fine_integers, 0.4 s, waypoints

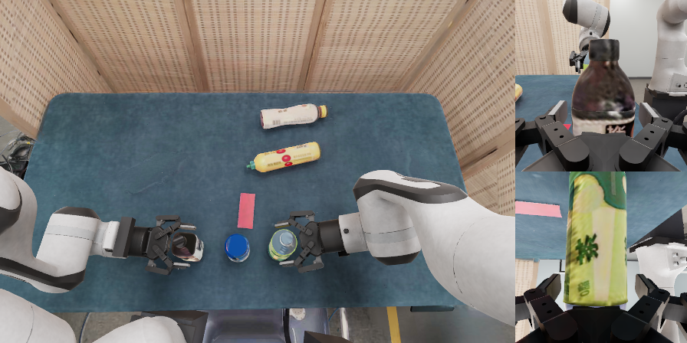R 290 -18 132, -24 89 -39, -97 -26 -1, 85. L 250 207 118, 8 -100 -1, -100 -8 -1, 85. Camera 170 36 888, 37 4 -93, 16 -99 2
28987,-1762,13168,-17317,13171,11345,8467,25044,20655,11795,12752,-11837,12667,8475

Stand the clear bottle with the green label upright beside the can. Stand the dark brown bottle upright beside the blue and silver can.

30263,-7326,15300,-17427,13328,11346,8479,24524,26397,12454,12632,-11665,12700,8455
